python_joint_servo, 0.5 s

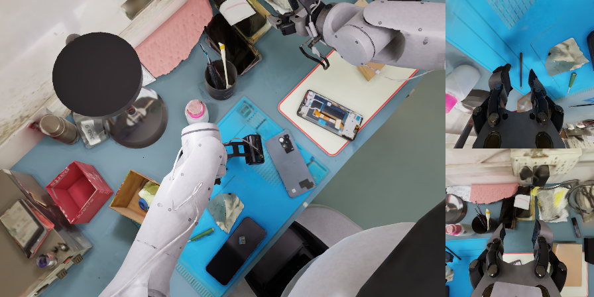R joints -32 -11 24 -113 -6 34 26, 506 -359 224, 76 0 -65, 0 -100 0, 58. L joints 21 -82 -3 -73 47 -57 -63, 366 -24 55, -5 -7 -100, -82 57 0, 33. Camera 271 45 998, 12 -12 -99, -69 -72 0
right.servo_j([-0.556, -0.198, 0.421, -1.974, -0.110, 0.601, 0.458])
right.gripper.move(0.058)
left.servo_j([0.375, -1.433, -0.048, -1.275, 0.822, -0.991, -1.101])
left.gripper.move(0.033)

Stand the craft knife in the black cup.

right.gripper.move(0.060)
left.servo_j([0.379, -1.457, 0.015, -1.215, 0.908, -0.968, -0.976])
left.gripper.move(0.034)
